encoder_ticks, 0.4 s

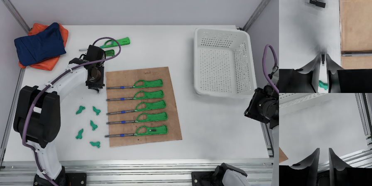R joints -22 65 62 -57 1 0, 226 -400 185, 45 -20 -87, -40 -92 1, 20. L joints -18 118 83 -37 -6 -14, 403 188 19, 32 0 -95, -4 -100 -1, 6. Camera 10 10 870, 39 -2 -92, -1 -100 1
1794,2784,2752,1394,2056,2051,20,1842,3393,2995,1628,1977,1884,6

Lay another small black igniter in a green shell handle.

1794,2784,2752,1394,2056,2051,18,1730,3312,3043,1515,2025,2015,0
